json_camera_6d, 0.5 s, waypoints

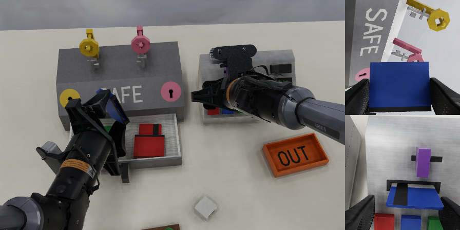R 112 -46 809, -7 -8 99, 100 -6 6, 66. L -110 -6 688, 23 -68 69, -34 -73 -60, 62. Camera 729, 0 -55 -84
{"right": {"position": [0.112, -0.046, 0.809], "rotation": [-0.058, -0.995, -0.083, 0.996, -0.064, 0.064], "gripper": 0.066}, "left": {"position": [-0.110, -0.006, 0.688], "rotation": [-0.912, 0.095, 0.400, -0.337, -0.727, -0.598], "gripper": 0.062}}

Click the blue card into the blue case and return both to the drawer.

{"right": {"position": [0.117, -0.058, 0.805], "rotation": [-0.051, -0.996, -0.073, 0.998, -0.054, 0.042], "gripper": 0.066}, "left": {"position": [-0.110, -0.006, 0.688], "rotation": [-0.912, 0.094, 0.399, -0.336, -0.728, -0.598], "gripper": 0.022}}
